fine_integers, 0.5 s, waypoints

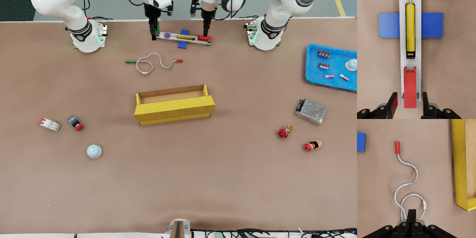R 123 -109 195, 29 -6 -96, 96 1 29, 1. L -14 169 83, 0 1 -100, -99 16 0, 42. Camera 875 20 1044, -35 -1 -94, 0 100 -1
12347,-10861,19517,20403,20354,2432,76,-1435,16868,8314,-20277,23872,66,4210

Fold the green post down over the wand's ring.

1477,-11967,17431,10158,25224,956,0,-1215,17091,8849,-20286,24024,-27,4208
